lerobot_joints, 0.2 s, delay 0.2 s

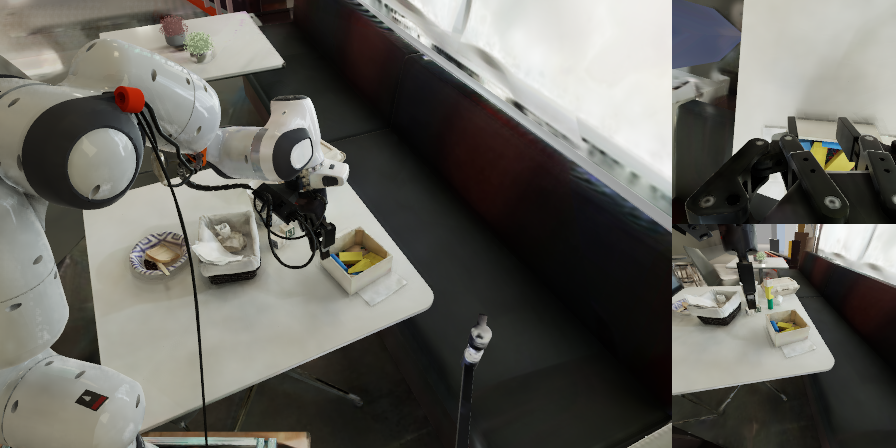R joints -13 15 -19 -121 -12 127 30, 436 -326 153, -23 -14 -96, 79 55 -27, 41. Camera -242 -365 904, 71 0 -70, 1 -100 0
{"j1.pos": -12.8, "j2.pos": 14.8, "j3.pos": -19.4, "j4.pos": -120.7, "j5.pos": -11.7, "j6.pos": 127.4, "j7.pos": 30.2, "grip.pos": 46}

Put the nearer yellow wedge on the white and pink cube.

{"j1.pos": -14.7, "j2.pos": 26.7, "j3.pos": -19.9, "j4.pos": -109.2, "j5.pos": -10.0, "j6.pos": 127.5, "j7.pos": 34.5, "grip.pos": 46}
